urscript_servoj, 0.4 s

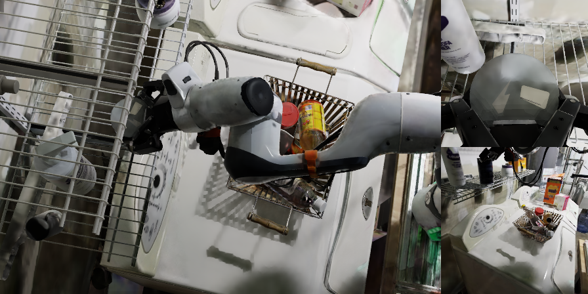R joints 3 14 2 -88 -2 151 2, 806 66 419, 76 6 -65, 8 -100 0, 84. Camera 541 416 1602, 5 -27 -96, -98 -20 0
servoj([0.0459, 0.2358, 0.0404, -1.5284, -0.0301, 2.6315, 0.0315])
rq_move(13)

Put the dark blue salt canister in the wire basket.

servoj([0.0443, 0.2361, 0.0419, -1.4737, -0.0223, 2.5860, 0.0210])
rq_move(129)
